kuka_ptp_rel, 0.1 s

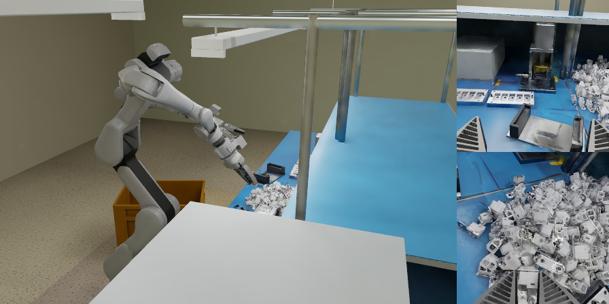R joints 64 -54 -141 -129 86 -27 -26, 523 -96 113, 52 30 -80, 79 -54 31, 23. L joints 127 -15 -6 -163 2 16 -17, 337 260 199, 93 0 -36, 1 -100 2, 119. Camera 993 -1658 848, -33 88 -34, 94 35 0

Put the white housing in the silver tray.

R: PTP_REL {A1 0.15, A2 2.83, A3 1.80, A4 2.97, A5 0.95, A6 -4.35, A7 2.30}
R: GRIP(15.6)
